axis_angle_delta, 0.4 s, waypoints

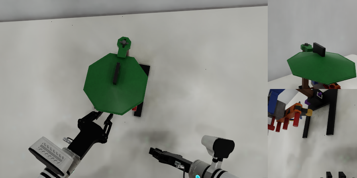R 212 -76 62, 46 65 -61, -4 -67 -74, 16. L 310 56 169, 75 -59 -31, -62 -79 0, 22. Camera 111 -3 1038, 29 -3 -96, -9 -100 0

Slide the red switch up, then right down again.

right position: 0.0 0.0 0.0; rotation: 0.79 -0.55 -0.26 0.1; gripper: 1.5
left position: -1.0 0.7 0.5; rotation: -0.68 -0.20 -0.71 0.3; gripper: 2.1
